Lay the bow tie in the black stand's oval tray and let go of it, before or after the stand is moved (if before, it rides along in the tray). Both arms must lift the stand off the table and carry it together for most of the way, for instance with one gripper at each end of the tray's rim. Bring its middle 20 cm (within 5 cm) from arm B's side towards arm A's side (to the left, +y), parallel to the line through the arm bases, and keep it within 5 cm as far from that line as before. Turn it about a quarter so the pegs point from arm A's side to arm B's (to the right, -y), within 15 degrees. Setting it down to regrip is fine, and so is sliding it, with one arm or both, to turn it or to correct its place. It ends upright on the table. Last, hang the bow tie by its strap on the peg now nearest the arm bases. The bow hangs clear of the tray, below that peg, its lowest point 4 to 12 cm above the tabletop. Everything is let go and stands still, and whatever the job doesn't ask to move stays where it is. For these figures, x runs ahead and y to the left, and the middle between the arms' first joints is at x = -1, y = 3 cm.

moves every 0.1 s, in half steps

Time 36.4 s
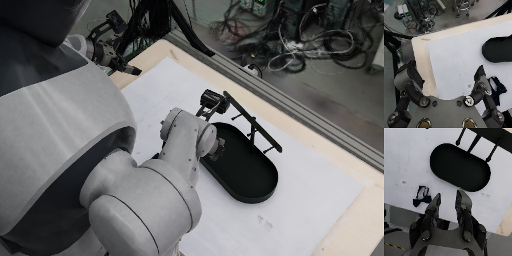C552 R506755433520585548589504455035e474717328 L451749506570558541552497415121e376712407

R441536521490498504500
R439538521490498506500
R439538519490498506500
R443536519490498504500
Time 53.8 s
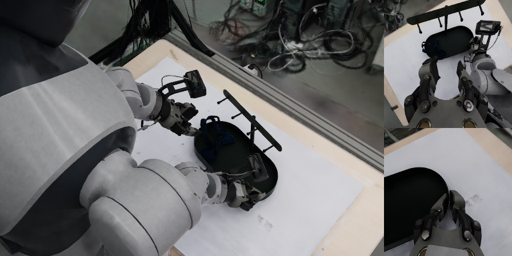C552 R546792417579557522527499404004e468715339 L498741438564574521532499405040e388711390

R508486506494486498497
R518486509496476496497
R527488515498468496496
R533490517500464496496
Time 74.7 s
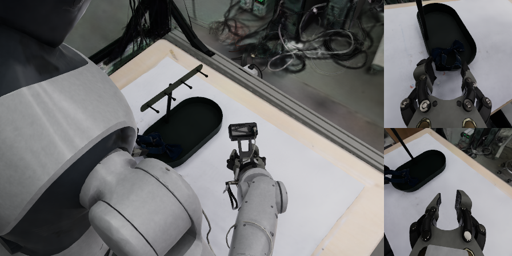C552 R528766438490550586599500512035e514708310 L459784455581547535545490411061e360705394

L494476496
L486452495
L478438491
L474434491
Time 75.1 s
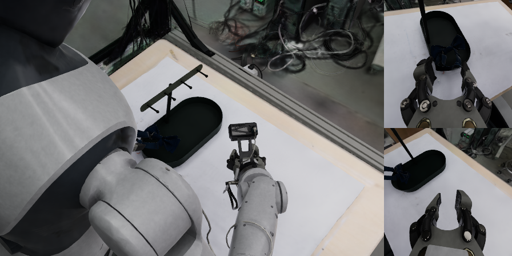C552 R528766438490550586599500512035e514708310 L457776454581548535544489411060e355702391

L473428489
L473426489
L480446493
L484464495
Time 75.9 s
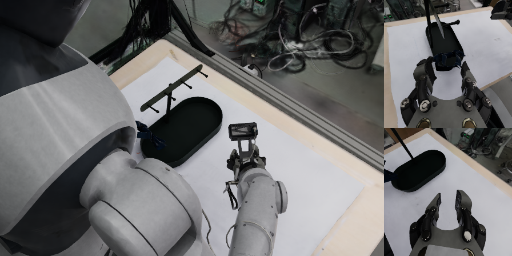C552 R528766438490550586599500512035e514708310 L452760452581548535544489411060e346694386

hold
hold
hold
hold
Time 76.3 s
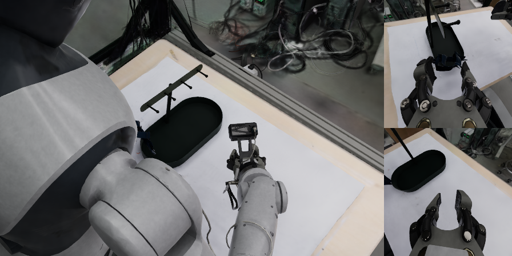C552 R528766438490550586599500512035e514708310 L452760452581548535545489411060e346694386

hold
hold
hold
hold
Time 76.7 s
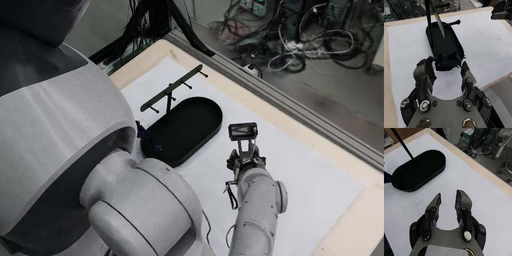C552 R528766438490550586599500512035e514708310 L452760452581548535545489411060e346694386

hold
hold
hold
hold
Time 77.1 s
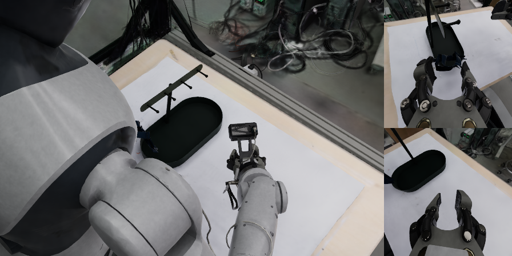C552 R528766438490550586599500512035e514708310 L452760452581548535545489411060e346694386

hold
hold
hold
hold
hold
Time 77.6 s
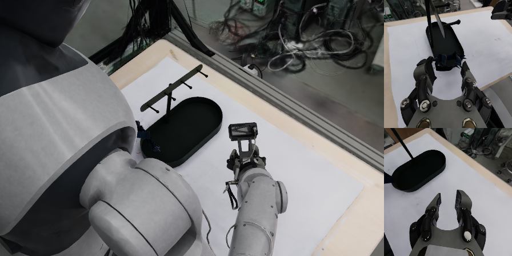C552 R528766438490550586599500512035e514708310 L452760452581548535545489411060e346694387

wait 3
L513500483502512510490
L527500469503524518490
L538490464503532520490
L539486470503532520490
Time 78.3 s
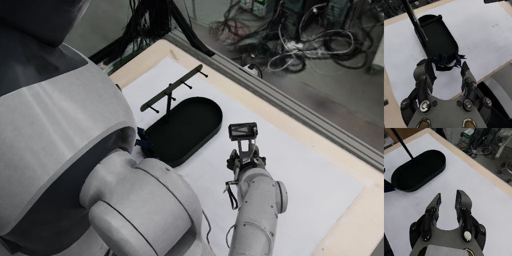C552 R528766438490550586599500512035e514708310 L456761446578559522530495405060e346695391

L537478476505530520490
L535476478507530520490
L535470482509532518490
L533470486509532518490
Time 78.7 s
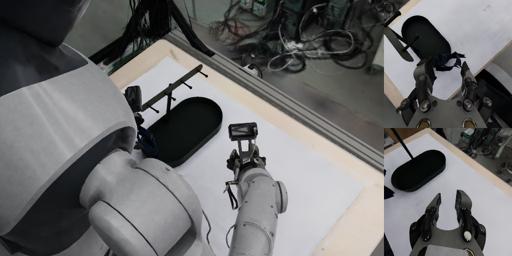C552 R528766438490550586599500512035e514708310 L462757441571570508508502400060e348699401

L532468493509532518490
L532468495511532518490
L532466501513530517490
L530468501511530518490
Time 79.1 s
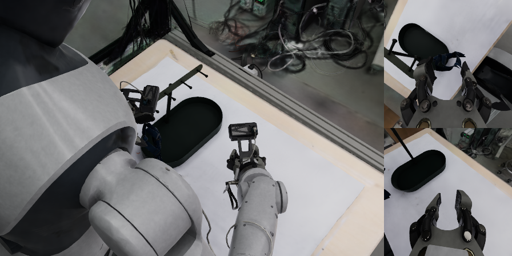C552 R528766438490550586599500512035e514708310 L467752440559580498485508401060e356704412

L530470507513530515490
L529472511513532515490
L527478513513532517490
L527478519515530515490
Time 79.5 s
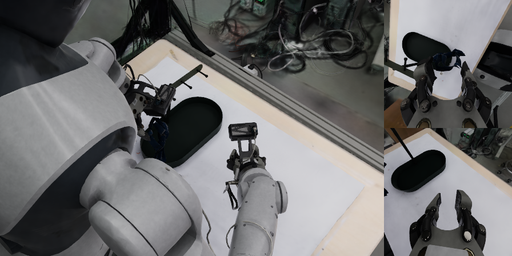C552 R528766438490550586599500512035e514708310 L471748441548587493465512407060e365706423

L525482519515530515490e546486590
L525486521517530515490e544474596
L519494531519532515490
L519498529517530513490
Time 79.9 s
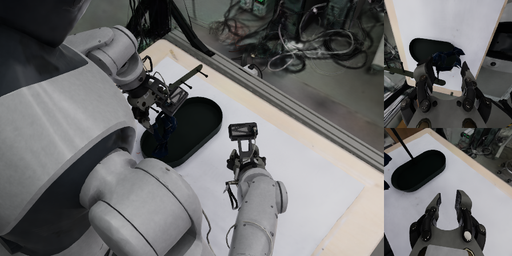C552 R528766438490550586599500512035e514708310 L475746446535593493441516421060e375703440

L513500521510516510490e527472557
L513500513508512506490e518468555
L505504518510516508490
L507504516508514506490
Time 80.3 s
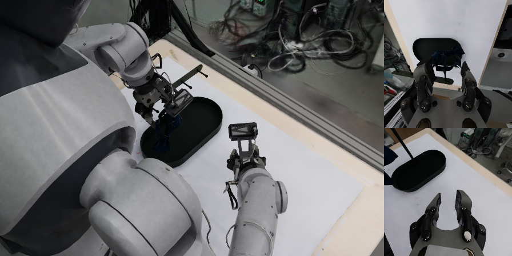C552 R528766438490550586599500512035e514708310 L477746449529596496433518428060e380698449

L509502514506512506490e518472537
L508500508504508504490e514468541
L505502516508508504490
L505506514508510506490
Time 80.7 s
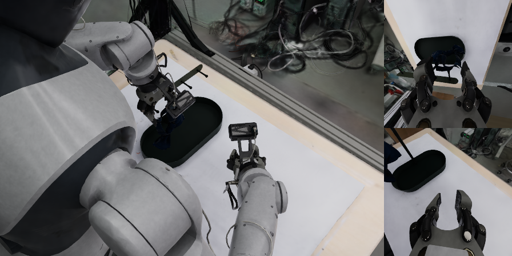C552 R528766438490550586599500512035e514708310 L478747451526597498428518433060e382694455

L504504508504508504490e511480522
L506498500e505482518
L500498504
hold
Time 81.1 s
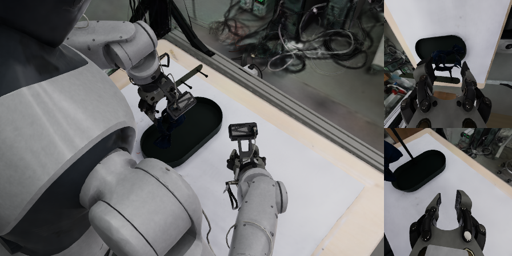C552 R528766438490550586599500512035e514708310 L478747451525597498426518436060e383691457

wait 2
L489498515
L477498527
L473498529
L477500521e473460529
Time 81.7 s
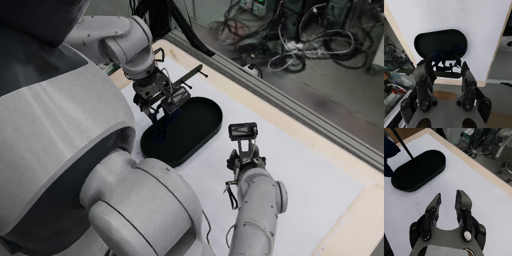C552 R528766438490550586599500512035e514708310 L474747456525597498426518435060e380689459

L481502517e480454535
L485500517
L490502510
L492506506
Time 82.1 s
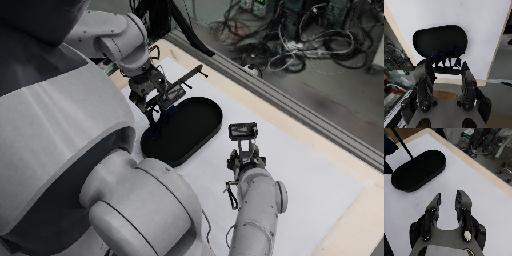C552 R528766438490550586599500512035e514708310 L472747459525597498426518435060e377683463

L490508508e493476514
L490508508e493474516
L492508510
L498508506
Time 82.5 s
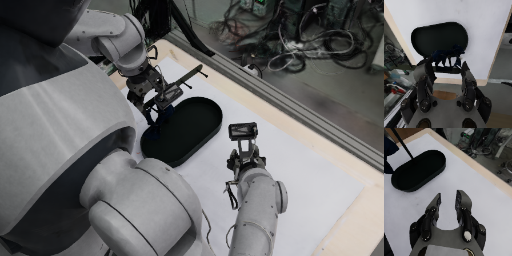C552 R528766438490550586599500512035e514708310 L470748460525597498426518435060e376680465

L498506502
hold
hold
hold
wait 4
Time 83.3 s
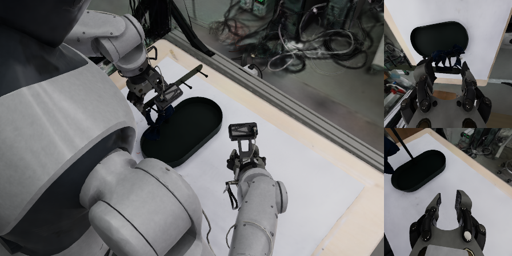C552 R528766438490550586599500512035e514708310 L470749460525597498426518436060e375680464

L500500500500500500516
L500500500500500500516
L500500500500500500514
hold
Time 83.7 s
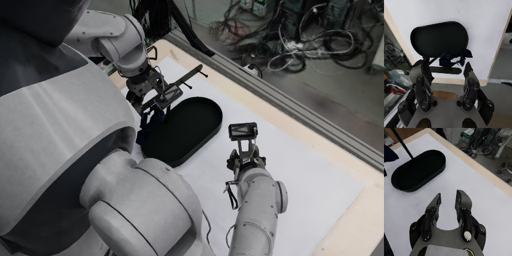C552 R528766438490550586599500512035e514708310 L470749460525597498426518436075e375680464

hold
hold
hold
L494476500
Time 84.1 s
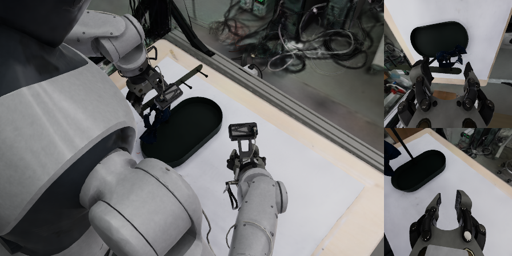C552 R528766438490550586599500512035e514708310 L470749460525597498426517436075e375680465

L486452501
L480432507502500498510
L472430509502498498510
L464430512502498498506e461440518
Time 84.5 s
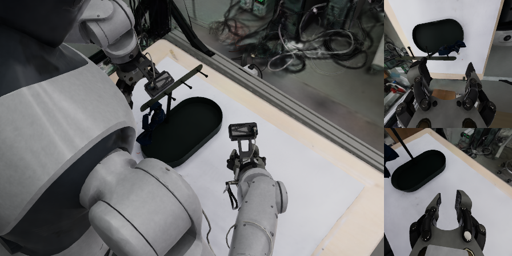C552 R528766438490550586599500512035e514708310 L465738460524597498426517435083e370675466

L460430512e457434516
L468448511
L480464507
L492480502
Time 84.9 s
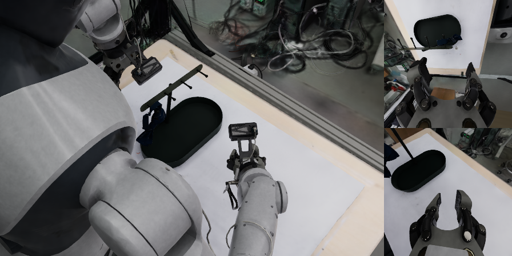C552 R528766438490550586599500512035e514708310 L458728461525597498426518435084e363665468

L500490504
hold
hold
hold
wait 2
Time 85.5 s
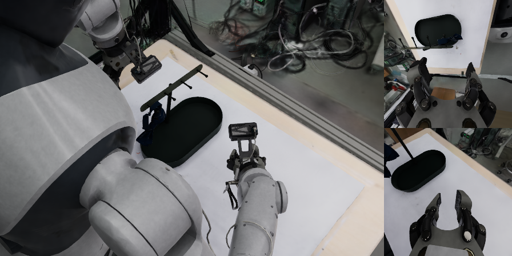C552 R528766438490550586599500512035e514708310 L458727462525597499426518435084e363664468

hold
hold
hold
hold
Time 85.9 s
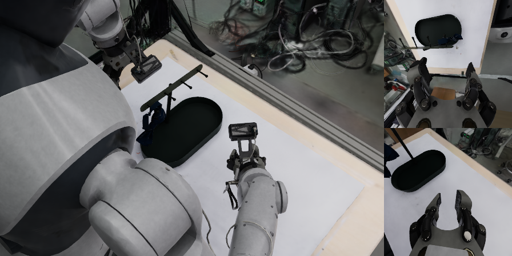C552 R528766438490550586599500512035e514708310 L458727462525597499426518435084e363664468

hold
hold
hold
hold
